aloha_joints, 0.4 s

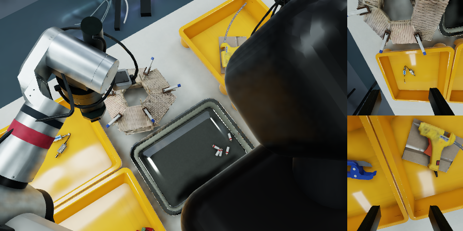R joints -33 -80 24 -105 -70 75 -131, 315 -392 156, 2 -5 -100, 95 -32 4, 62. L joints -82 56 -49 -101 63 98 130, 428 178 252, 19 11 -97, -97 17 -17, 63. Camera 89 156 891, 28 -19 -94, -57 -82 0
[-1.431, 0.985, -0.863, -1.755, 1.096, 1.712, 2.268, 0.99, -0.569, -1.396, 0.427, -1.833, -1.226, 1.317, -2.291, 0.99]

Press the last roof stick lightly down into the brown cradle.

[-1.431, 0.985, -0.863, -1.755, 1.096, 1.712, 2.268, 1.00, -0.521, -1.399, 0.377, -1.889, -1.190, 1.343, -2.262, 0.99]
